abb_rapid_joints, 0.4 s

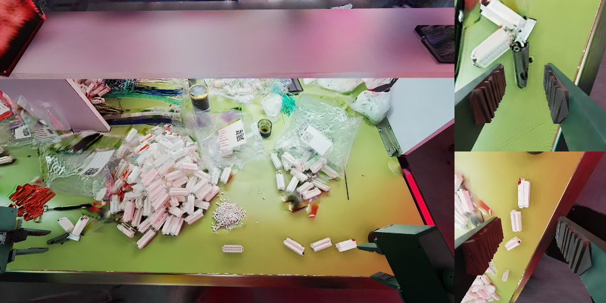R joints -90 97 93 -118 -2 105 82, 353 -226 125, 20 11 -97, -92 -31 -23, 55. L joints 24 17 42 -67 16 -32 -63, 391 597 45, 11 -36 -93, -96 -29 0, 38. Camera 324 83 658, 50 2 -87, 2 -100 -2
T_ROB_R: MoveAbsJ [-89.9,97.1,93.1,-118.2,-2.3,104.6,81.7], vmax, fine, tool0;
T_ROB_R: g_MoveTo 55.2;
T_ROB_L: MoveAbsJ [24.1,17.3,41.5,-67.2,15.6,-32.5,-63.0], vmax, fine, tool0;
T_ROB_L: g_MoveTo 38.0;

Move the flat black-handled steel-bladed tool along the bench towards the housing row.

T_ROB_L: MoveAbsJ [27.9,20.9,40.0,-62.7,10.1,-33.1,-60.4], vmax, fine, tool0;
T_ROB_L: g_MoveTo 37.7;
